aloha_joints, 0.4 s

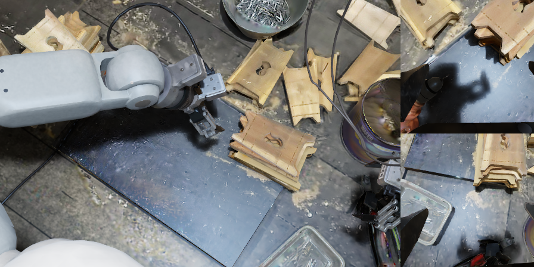R joints 13 41 -75 80 31 1 -57, 441 -140 242, -14 52 -84, 97 26 0, 100. L joints 42 -32 23 -102 -53 42 0, 445 190 177, 38 -32 -87, -63 -78 1, 101. Camera 114 5 1186, 25 17 -95, 57 -82 0
[0.726, -0.566, 0.401, -1.780, -0.921, 0.736, -0.001, 0.99, 0.222, 0.722, -1.306, 1.400, 0.535, 0.014, -0.994, 0.99]

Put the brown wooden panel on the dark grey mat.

[0.391, -0.650, 0.707, -1.650, -0.723, 0.739, 0.313, 1.00, 0.222, 0.722, -1.306, 1.400, 0.535, 0.014, -0.994, 1.00]
